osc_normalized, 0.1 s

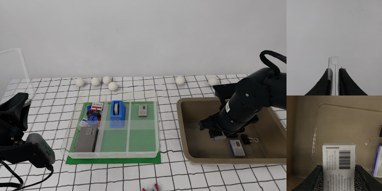R 288 -183 101, 19 1 -98, 13 -99 1, 30. L 267 283 270, 100 -6 0, 0 0 -100, 6. Camera 13 18 546, 69 2 -73, 0 -100 -3

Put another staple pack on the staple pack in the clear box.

[0.003, 0.000, 0.003, 0.000, 0.000, 0.000, 0.53, 0.000, 0.000, 0.000, 0.000, 0.000, 0.000, 1.00]
